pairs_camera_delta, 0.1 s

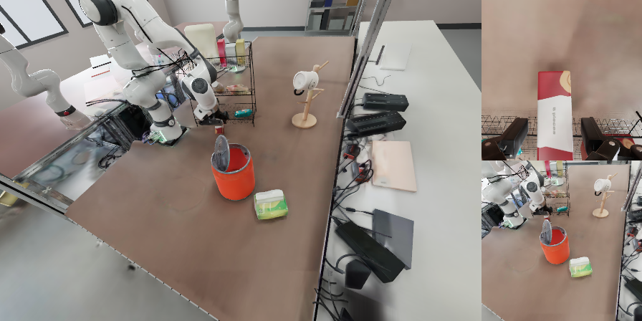R -138 -235 1095, 10 23 97, -100 1 10, 64. Camera 748, -11 -65 -76

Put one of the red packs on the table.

position x=-1 y=+6 z=+7 rotation rx=-0.9 ry=+1.4 rz=-0.6
